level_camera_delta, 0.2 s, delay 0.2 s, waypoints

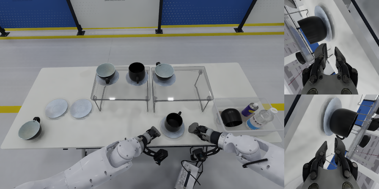R 239 720 283, -61 57 55, -49 -82 30, 22. L 55 736 271, 60 57 56, -49 81 -30, 22. Camera 780, -2 82 57, 100 2 0

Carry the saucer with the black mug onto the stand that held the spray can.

R503509495500501498499 L500500500500498500501
